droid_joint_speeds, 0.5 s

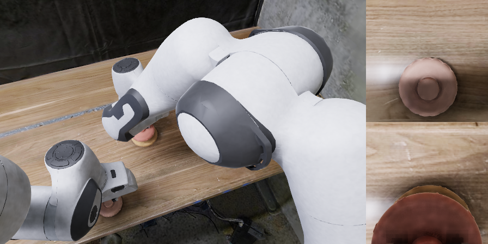R joints 22 38 -1 -110 1 147 65, 581 -32 63, 0 -1 -100, 1 -100 1, 26. L joints -7 8 -10 -160 6 167 22, 359 131 91, 0 0 -100, 0 -100 0, 45. Camera 71 6 796, 54 -20 -82, -35 -94 0

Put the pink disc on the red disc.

[0.00, 0.01, 0.00, 0.00, 0.00, 0.00, 0.00, 1.00, -0.01, 0.05, 0.02, 0.03, 0.04, 0.02, -0.02, 0.42]
